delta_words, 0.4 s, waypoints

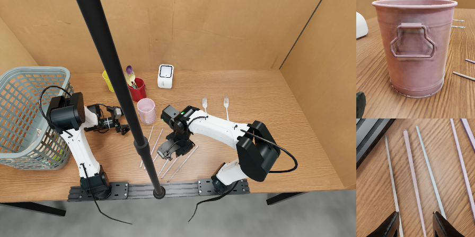R -5 743 310, -21 96 -16, -69 -3 73, 30. L -238 807 529, 93 14 35, 36 -1 -93, 94. Camera 852, 1 84 55, 100 -1 0

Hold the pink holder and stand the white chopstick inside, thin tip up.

R right 22 down 7 near 33 tipaway 2 ccw 7 tipright 5 open 1 L up 2 near 1 tipaway 0 open 1
